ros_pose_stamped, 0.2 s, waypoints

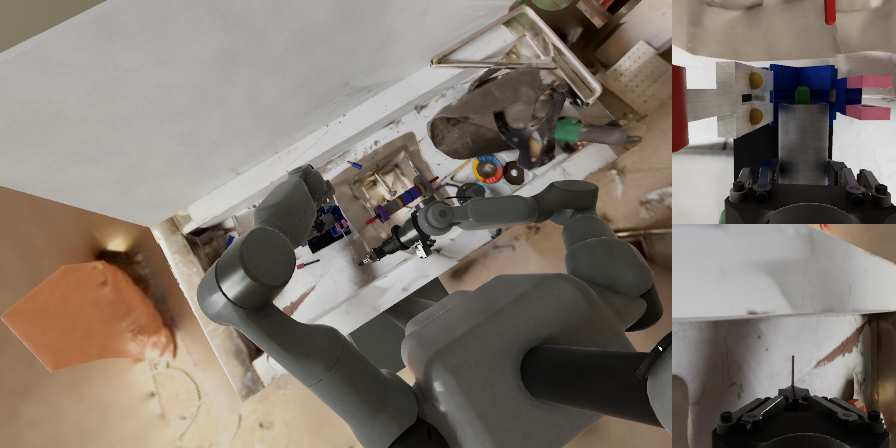R 260 90 99, 0 71 -71, 4 71 71, 2. L 440 150 109, -16 3 -99, -99 4 16, 48. Camera 264 182 1069, 16 -9 -98, -52 -85 0
right_pose: {position: {x: 0.2603, y: 0.0902, z: 0.0991}, orientation: {x: -0.017, y: -0.923, z: -0.383, w: 0.006}}
right_gripper: {position: 0.0021}
left_pose: {position: {x: 0.4403, y: 0.1496, z: 0.1089}, orientation: {x: 0.690, y: -0.719, z: -0.067, w: 0.049}}
left_gripper: {position: 0.0478}

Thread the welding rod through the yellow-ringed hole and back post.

right_pose: {position: {x: 0.2712, y: 0.0854, z: 0.0979}, orientation: {x: -0.022, y: -0.925, z: -0.379, w: -0.004}}
right_gripper: {position: 0.0000}
left_pose: {position: {x: 0.4403, y: 0.1495, z: 0.1089}, orientation: {x: 0.690, y: -0.719, z: -0.067, w: 0.049}}
left_gripper: {position: 0.0373}
